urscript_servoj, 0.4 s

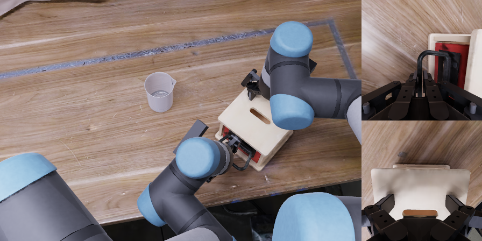R joints -194 -85 121 -126 -90 38, 476 -233 114, 1 0 -100, -79 -61 0, 85. L joints -240 -74 134 -175 -87 -96, 385 -115 61, 27 -35 -90, 55 -71 44, 8. Camera 14 71 1117, 42 -8 -90, -19 -98 0
servoj([-3.3899, -1.4784, 2.1098, -2.2070, -1.5726, 0.6645]) # right
rq_move(0) # right
servoj([-4.1810, -1.2959, 2.3370, -3.0598, -1.5152, -1.6837]) # left
rq_move(232) # left

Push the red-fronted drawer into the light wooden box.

servoj([-4.1802, -1.2941, 2.3340, -3.0564, -1.5155, -1.6831]) # left
rq_move(246) # left
